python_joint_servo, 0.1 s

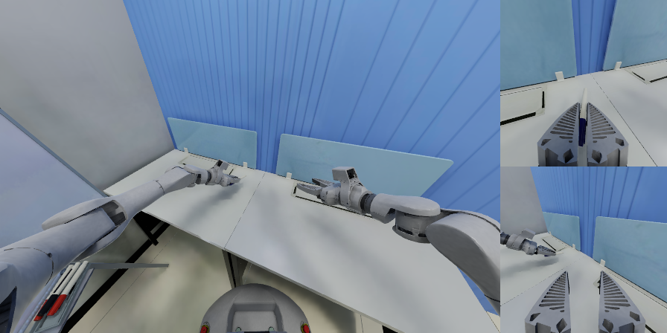R joints -78 -37 25 -145 48 -54 5, 520 -231 230, 82 34 -46, 38 -92 0, 75. L joints 6 41 56 -73 -47 25 -19, 733 96 73, 60 -54 -59, -67 -75 0, 17. Base. Camera 54 23 664, 81 -1 -59, -1 -100 0
right.servo_j([-1.360, -0.649, 0.437, -2.524, 0.830, -0.949, 0.080])
right.gripper.move(0.075)
left.servo_j([0.107, 0.711, 0.986, -1.271, -0.822, 0.433, -0.325])
left.gripper.move(0.017)
base.move(0.000, 0.000, 0.000)

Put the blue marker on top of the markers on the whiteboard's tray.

right.gripper.move(0.076)
left.servo_j([0.122, 0.704, 0.963, -1.282, -0.821, 0.437, -0.322])
left.gripper.move(0.012)
